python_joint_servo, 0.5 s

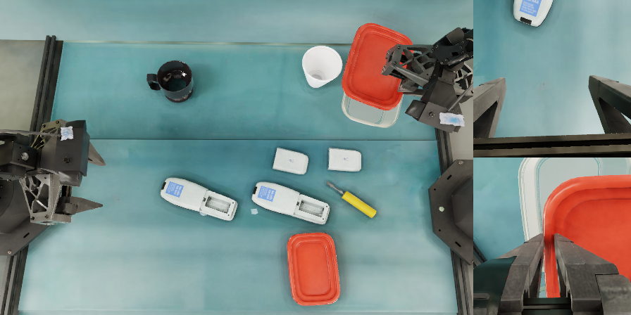R joints -54 -18 45 2 53 -129, 216 -303 111, 11 12 -99, 28 95 15, 8. L joints 2 -44 56 0 50 0, 10 240 157, 2 -46 -89, -100 -4 0, 66. Camera -144 7 835, 29 1 -96, 2 -100 0
right.servo_j([-0.938, -0.311, 0.781, 0.039, 0.929, -2.243])
right.gripper.move(0.008)
left.servo_j([0.031, -0.765, 0.985, 0.008, 0.869, -0.007])
left.gripper.move(0.066)

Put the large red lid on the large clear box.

right.servo_j([-0.954, -0.210, 0.772, 0.048, 0.922, -2.282])
right.gripper.move(0.000)
left.gripper.move(0.067)
